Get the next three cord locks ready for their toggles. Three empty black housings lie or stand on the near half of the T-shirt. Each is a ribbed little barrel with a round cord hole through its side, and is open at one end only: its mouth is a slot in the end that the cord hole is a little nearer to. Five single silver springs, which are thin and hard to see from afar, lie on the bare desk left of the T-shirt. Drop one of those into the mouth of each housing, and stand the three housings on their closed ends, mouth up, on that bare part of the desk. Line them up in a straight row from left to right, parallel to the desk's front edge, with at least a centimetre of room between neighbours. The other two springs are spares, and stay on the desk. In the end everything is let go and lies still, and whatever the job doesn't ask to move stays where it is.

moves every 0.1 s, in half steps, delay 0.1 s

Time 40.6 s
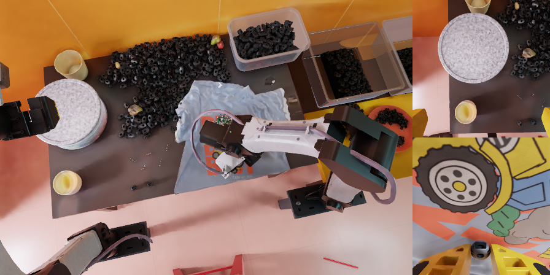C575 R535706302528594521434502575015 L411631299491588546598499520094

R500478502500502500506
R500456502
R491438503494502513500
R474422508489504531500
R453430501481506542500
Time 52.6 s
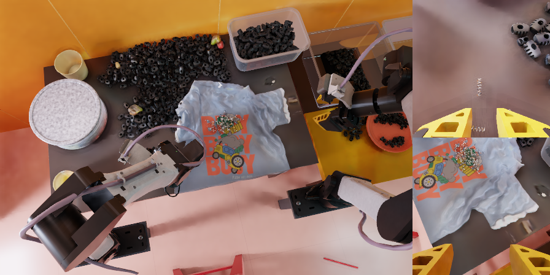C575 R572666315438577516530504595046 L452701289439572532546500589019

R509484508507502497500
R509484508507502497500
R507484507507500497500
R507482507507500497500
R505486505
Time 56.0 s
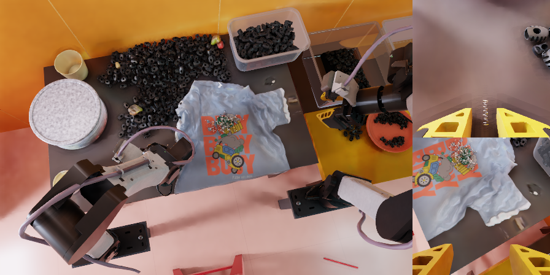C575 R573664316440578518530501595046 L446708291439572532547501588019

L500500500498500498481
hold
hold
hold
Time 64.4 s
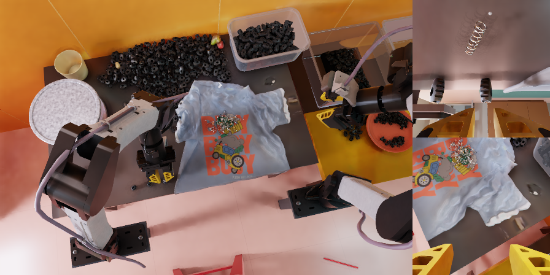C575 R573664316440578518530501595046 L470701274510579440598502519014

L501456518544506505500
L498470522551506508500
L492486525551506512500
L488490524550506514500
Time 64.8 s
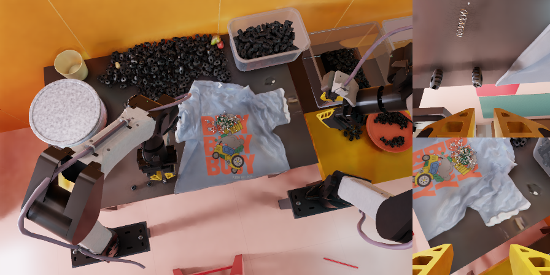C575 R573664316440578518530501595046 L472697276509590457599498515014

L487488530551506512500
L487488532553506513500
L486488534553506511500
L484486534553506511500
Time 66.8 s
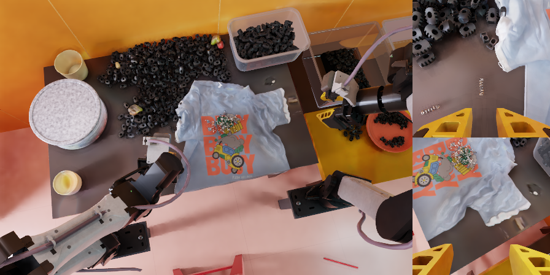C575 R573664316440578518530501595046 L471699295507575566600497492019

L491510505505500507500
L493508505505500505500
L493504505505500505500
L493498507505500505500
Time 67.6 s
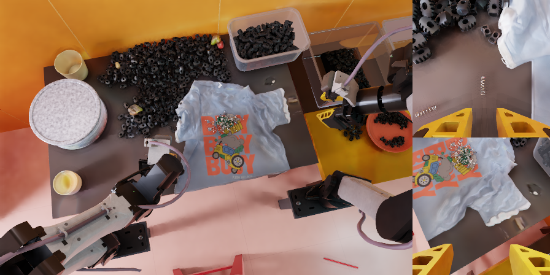C575 R573664316440578518530501595046 L471703295507575566600498492019

L495492505
L497492504
L499494504
L500494502
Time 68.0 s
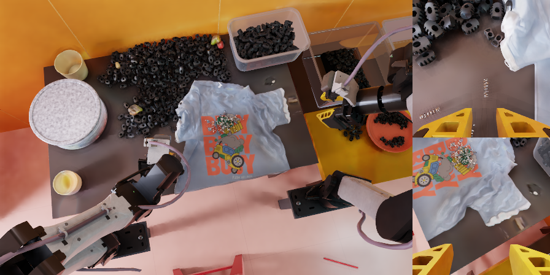C575 R573664316440578518530501595046 L470702295505574567600500493019

L502494502
L502496502
L502496500
hold
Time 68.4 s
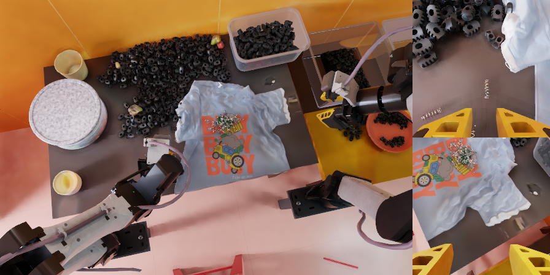C575 R573664316440578518530501595046 L470702296505574568600500493019

hold
hold
hold
L504508511
L507514519
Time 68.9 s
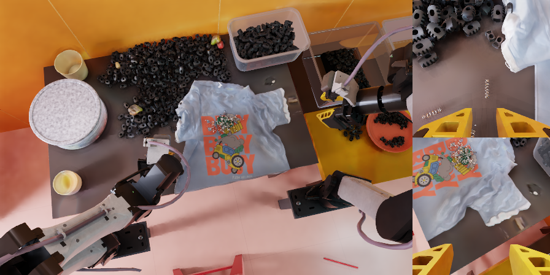C575 R573664316440578518530501595046 L470702296505573568600500493019

L509520522
L505520521
L509514522
L509508518
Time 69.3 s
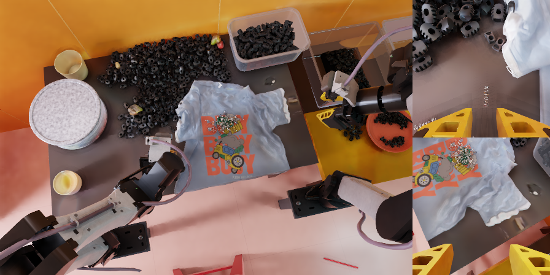C575 R573664316440578518530501595046 L470705298504573568600501493019

L511508518
L511510518
L509514518
L508510513
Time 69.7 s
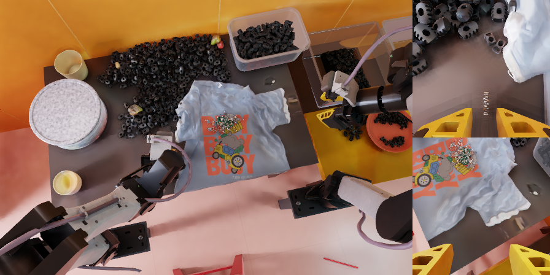C575 R573664316440578518530501595046 L471707299504573568600501493019

L506504511
L509500509
L509500509
L509500509
L509500509
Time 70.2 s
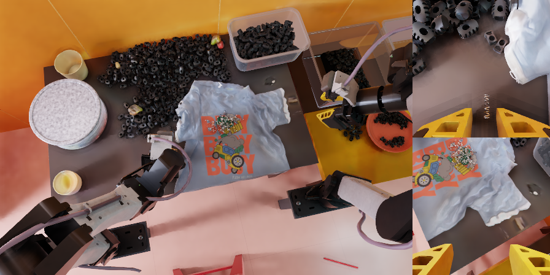C575 R573664316440578518530501595046 L471707300504574568600501493019

L507500507
L505500505
hold
hold
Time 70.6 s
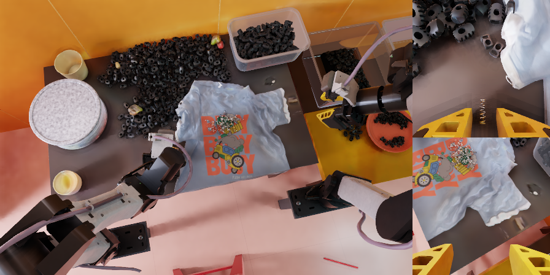C575 R573664316440578518530501595046 L472708301505574567600500492019

hold
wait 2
L500504500
L500504500502500500481
L498502500500500502481
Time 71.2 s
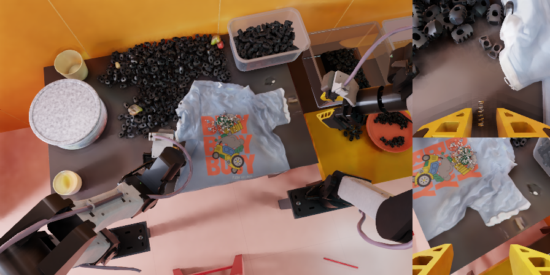C575 R573664316440578518530501595046 L472708301506573568600499492011

L496502497
L496502497
L497502495
L496502497
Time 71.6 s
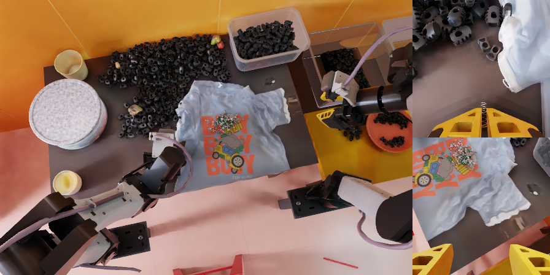C575 R573664316440578518530501595046 L472708301506573568600499492003

L496482497
L496462497
L498444498490502500498
L507430507485502495498
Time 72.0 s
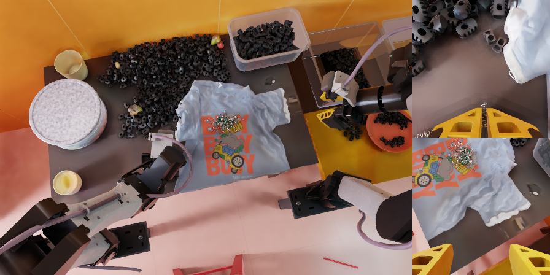C575 R573664316440578518530501595046 L470706299503577564600503492003

L508442503475506492498
L507462493469510493498
L498482477462512494498
L495490471461514494498
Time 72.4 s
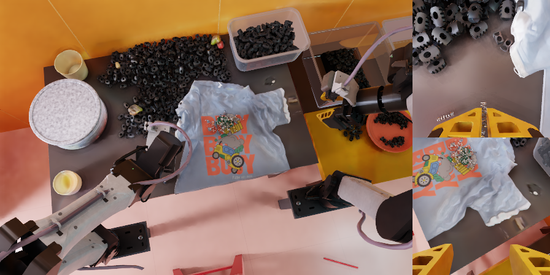C575 R573664316440578518530501595046 L468699298500587549599505491003

L493490467461514494498
L493490467460516496498
L493494467458516495498
L491498466458514497498
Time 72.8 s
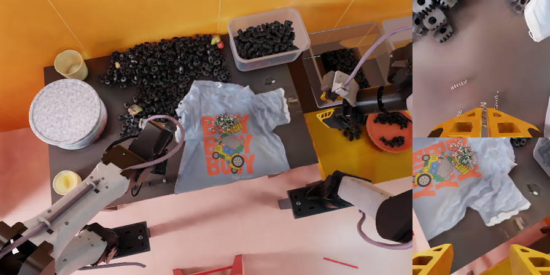C575 R573664316440578518530501595046 L463698291500597526599504486003

L490500464458514499498
L488500464458514499498
L485498465460514500498
L485500465459514502498
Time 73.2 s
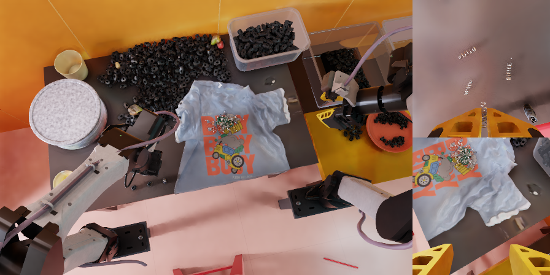C575 R573664316440578518530501595046 L459698285496600501598504481003

L485500465459514502498
L483500467459512504498
L481500467461512504498
L484500473465510503498
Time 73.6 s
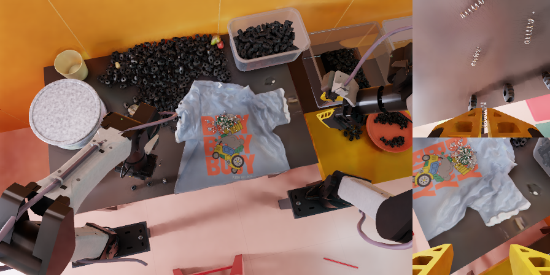C575 R573664316440578518530501595046 L454697278491597476597503474003

L487502478473508502498
L491502482477506502498
L493502483479506503498
L492502485479504503498
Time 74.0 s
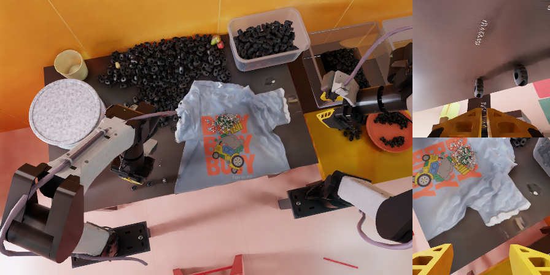C575 R573664316440578518530501595046 L451697274486591461595502470003

L490502484481504503498
L492502487483504503498
L492504489479504505498
L492504489474506508498
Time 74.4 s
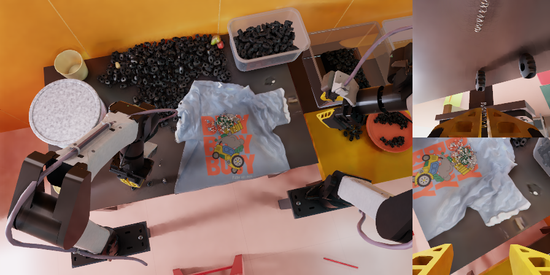C575 R573664316440578518530501595046 L450697272483586452595500467003

L495506491481504507498
L497504495491502505498
hold
hold
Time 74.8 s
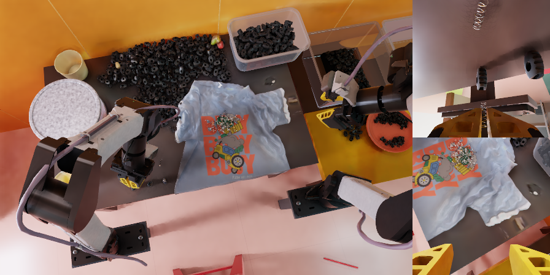C575 R573664316440578518530501595046 L449698271480581445594500466003

hold
hold
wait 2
L500506500
L500512500
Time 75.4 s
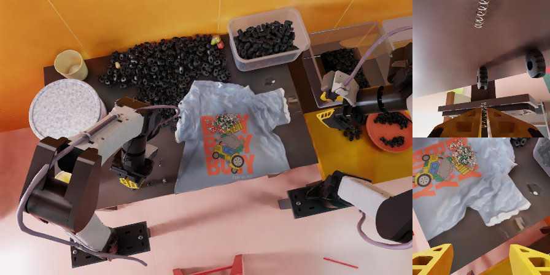C575 R573664316440578518530501595046 L449698270479581444594500466003

L500516502
L500514502
L500510500
L500506500
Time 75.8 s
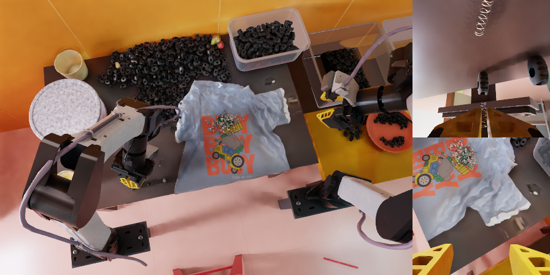C575 R573664316440578518530501595046 L449699271479580444594500466003

L500506500
L500506500
L500506500
L498504498
L499504496
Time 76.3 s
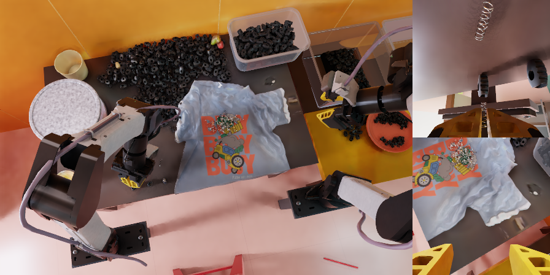C575 R573664316440578518530501595046 L449700271479581444594500466003

L499502496
L497502493
L497502493
L499500496
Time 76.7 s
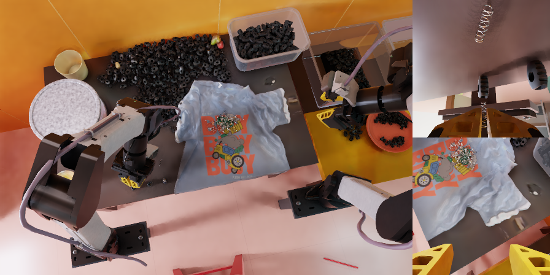C575 R573664316440578518530501595046 L449700271479581445594500466003

L500500498
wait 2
L500504500
L500506498
L500510498
L498510498
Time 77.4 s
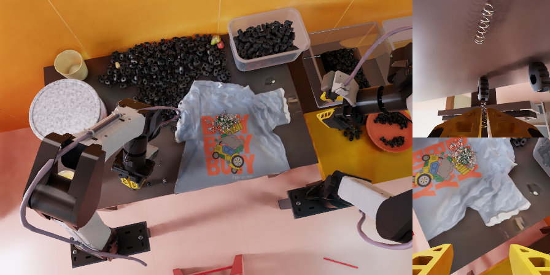C575 R573664316440578518530501595046 L449701271479580444594500466003

L500506500
hold
hold
hold
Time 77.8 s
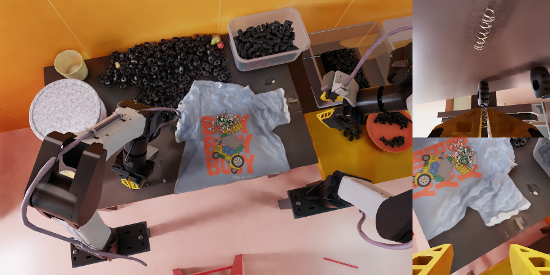C575 R573664316440578518530501595046 L449702270479580444594500466003

L500500502500500498514
L500500500500500498512
L500500500500500498508
hold
hold
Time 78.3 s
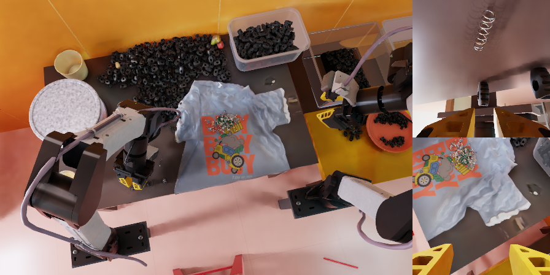C575 R573664316440578518530501595046 L449702270479580444594500466015

hold
L500486500
L500474502
L501462504511504496500
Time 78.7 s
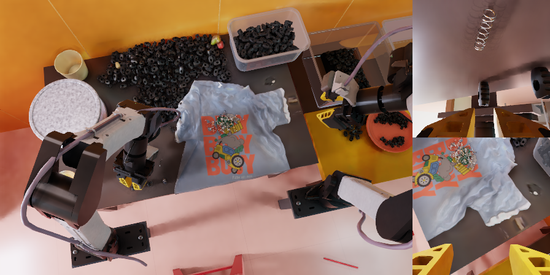C575 R573664316440578518530501595046 L449702270479580443594500465015

L504454513526508490500
L505460519539516484500
L501474516541524482500
L501488520539528482500
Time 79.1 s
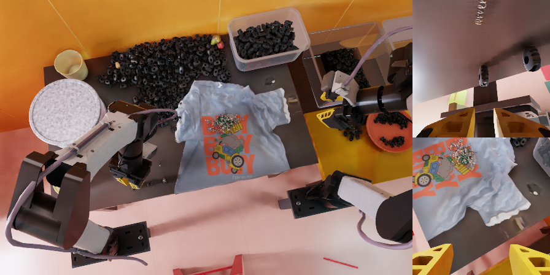C575 R573664316440578518530501595046 L449697272483588455593499462015

L500492522537530482500
L502492525538532480500
L502492525536532479500
L502492525534534477500
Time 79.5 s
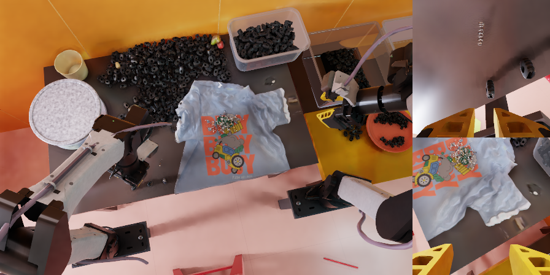C575 R573664316440578518530501595046 L449696276488597478587499450015

L500492526534532475500
L500492524533532473500
L507492521531534471500
L511492520529536468500
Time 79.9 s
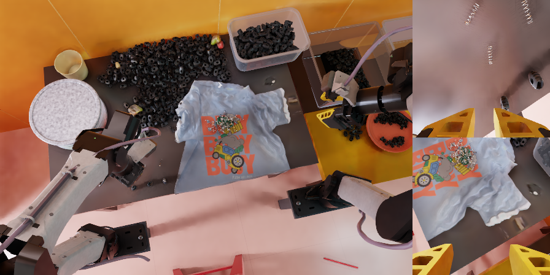C575 R573664316440578518530501595046 L448696281499600500579501438015

L513492520530536466500
L517492521530536462500
L519490519529538460500
L523490520527540460500
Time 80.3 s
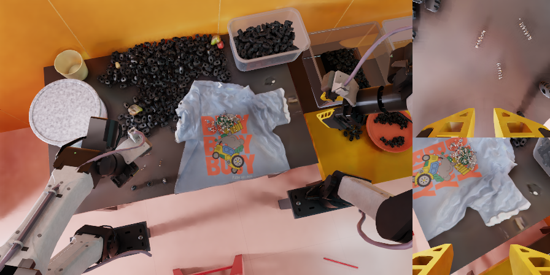C575 R573664316440578518530501595046 L447697286515598516570501429015

L525488520529540458500
L527486521530540454500
L529486521528540454500
L531486521526542452500
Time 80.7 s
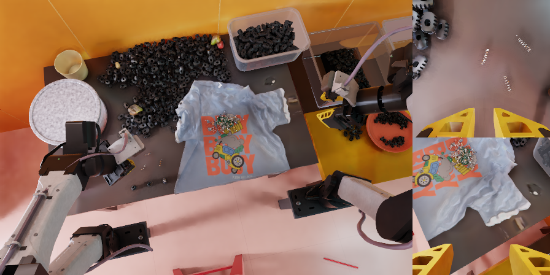C575 R573664316440578518530501595046 L447697290535590525560499420015

L533484522526542450500
L531480521529540448500
L530472527533540447500
L526476528531536456500
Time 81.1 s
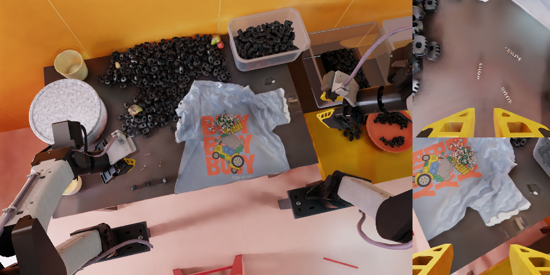C575 R573664316440578518530501595046 L449699291558578523546492412015

L522480530532532467500
L516480525526524476500
L511482522521514483500
L506484523518508489500
